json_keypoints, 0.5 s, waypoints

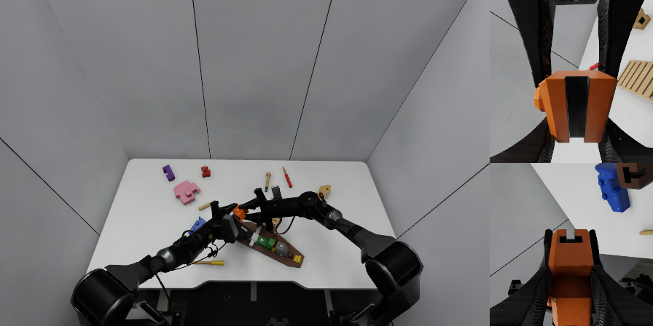R 302 43 228, 14 88 -46, -56 -32 -77, 30. L 318 73 204, 74 -61 -28, -56 -31 -77, 30. Camera -101 59 970, 63 -2 -77, 0 -100 2
{"right": {"points": [285.1, -62.0, 283.5, 315.8, 51.0, 247.3, 288.1, 35.3, 209.0]}, "left": {"points": [229.1, 146.8, 238.4, 303.7, 65.6, 185.0, 331.5, 81.1, 223.5]}}

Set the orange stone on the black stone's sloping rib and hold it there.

{"right": {"points": [286.0, -62.5, 284.3, 307.2, 45.7, 236.0, 296.0, 39.3, 220.7]}, "left": {"points": [228.6, 146.3, 237.8, 296.6, 61.2, 175.7, 337.2, 84.1, 231.2]}}
